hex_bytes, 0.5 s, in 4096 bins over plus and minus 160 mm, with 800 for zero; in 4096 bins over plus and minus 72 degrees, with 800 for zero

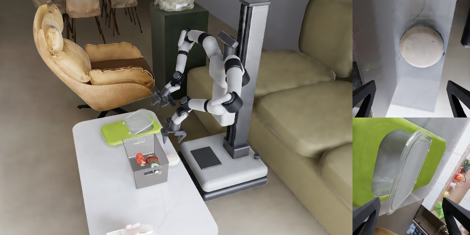R -136 1131 1789, -62 69 -37, -43 -70 -57, 74. L -26 1141 1426, -17 98 -8, 92 19 35, 85. Camera 1294, 0 56 83, 100 0 0

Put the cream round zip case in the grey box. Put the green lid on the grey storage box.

8237AD8BA6A863A9E40BD80E8F79F681B814813010
